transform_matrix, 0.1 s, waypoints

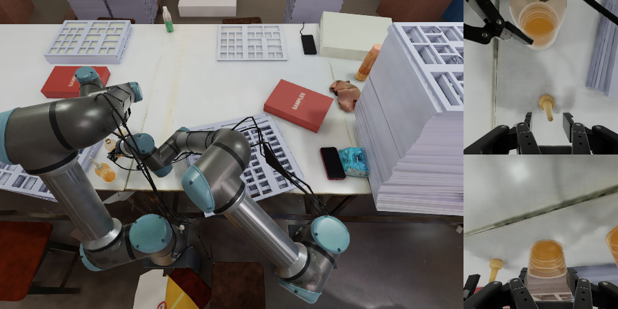R 401 559 55, 31 70 -64, -91 41 0, 59. L 543 578 47, -1 0 -100, 0 100 0, 48. Camera -171 19 984, 51 1 -86, 1 -100 -1
right matrix: -0.262 -0.912 0.314 0.401 -0.589 0.409 0.697 0.559 -0.764 -0.002 -0.645 0.055; gripper: 0.059
left matrix: -1.000 0.004 -0.006 0.543 0.004 1.000 0.001 0.578 0.006 0.001 -1.000 0.047; gripper: 0.048

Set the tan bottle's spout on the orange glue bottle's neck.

right matrix: -0.267 -0.909 0.320 0.401 -0.588 0.416 0.693 0.559 -0.763 -0.003 -0.646 0.056; gripper: 0.020
left matrix: -1.000 0.000 0.002 0.524 0.000 1.000 0.005 0.577 -0.002 0.005 -1.000 0.029
